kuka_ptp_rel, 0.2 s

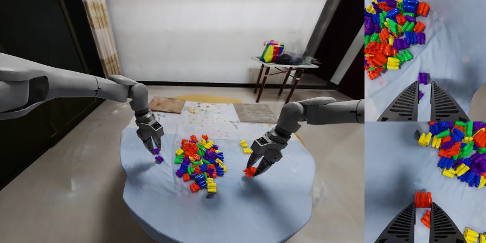R joints 50 -65 -129 -91 16 2 57, 484 -311 59, -1 21 -98, 95 31 5, 37. L joints -48 37 122 -76 -14 -9 -60, 577 163 100, 3 -12 -99, -73 67 -10, 29. Base. Camera 47 25 664, 81 0 -58, 0 -100 0

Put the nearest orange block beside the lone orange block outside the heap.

R: PTP_REL {A1 -3.85, A2 -0.94, A3 3.11, A4 10.97, A5 -1.21, A6 10.49, A7 2.02}
R: GRIP(0.0)
L: GRIP(30.1)
